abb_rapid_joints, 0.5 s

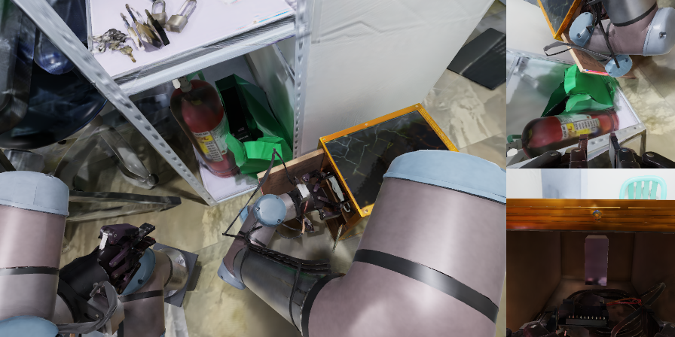R joints -14 -108 -127 -107 41 -13, 376 -176 303, 58 -79 -21, -80 -60 1, 88. L joints -154 -53 -111 -258 -126 40, 81 203 587, 70 -8 -71, -71 3 -71, 26. Camera 66 -81 1061, 37 22 -90, 26 -96 -13
T_ROB_R: MoveAbsJ [-13.7,-108.2,-127.1,-107.3,41.1,-12.9], vmax, fine, tool0;
T_ROB_R: g_MoveTo 87.6;
T_ROB_L: MoveAbsJ [-153.8,-52.8,-110.5,-258.3,-126.3,39.9], vmax, fine, tool0;
T_ROB_L: g_MoveTo 25.6;

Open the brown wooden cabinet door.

T_ROB_R: MoveAbsJ [-15.2,-109.5,-127.3,-107.2,39.9,-11.9], vmax, fine, tool0;
T_ROB_L: g_MoveTo 25.2;
